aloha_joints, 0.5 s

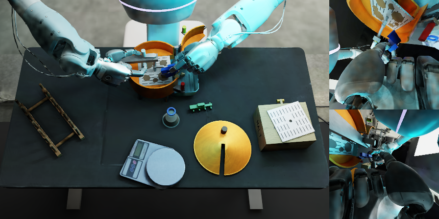R joints 95 -60 -17 103 -38 29 4, 337 -61 239, -64 67 -36, -74 -43 51, 29, tips -47 -77 199, -44 -115 199, -24 -78 97, -3 -79 92, 16 -86 82. L joints 48 -68 13 121 -94 -20 -1, 331 47 181, 1 -75 -66, 97 -17 20, 10, tips -41 88 191, -41 106 190, -24 80 99, -4 81 93, 15 86 83. Camera 988 7 1223, -43 1 -91, 2 100 0
[0.834, -1.181, 0.221, 2.119, -1.648, -0.344, -0.023, 0.11, -0.041, 0.088, 0.191, -0.041, 0.106, 0.190, -0.024, 0.080, 0.099, -0.004, 0.081, 0.093, 0.015, 0.086, 0.083, 1.666, -1.041, -0.298, 1.795, -0.667, 0.507, 0.064, 0.31, -0.047, -0.077, 0.199, -0.044, -0.115, 0.199, -0.024, -0.078, 0.097, -0.003, -0.079, 0.092, 0.016, -0.086, 0.082]

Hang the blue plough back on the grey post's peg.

[1.180, -0.856, 0.199, 2.039, -2.092, 0.189, -0.362, 0.00, -0.041, 0.088, 0.191, -0.041, 0.106, 0.190, -0.024, 0.080, 0.099, -0.004, 0.081, 0.093, 0.015, 0.086, 0.083, 1.614, -1.073, -0.342, 1.792, 0.020, 0.329, -0.291, 0.34, -0.047, -0.078, 0.199, -0.044, -0.115, 0.199, -0.024, -0.078, 0.097, -0.003, -0.079, 0.092, 0.016, -0.086, 0.082]
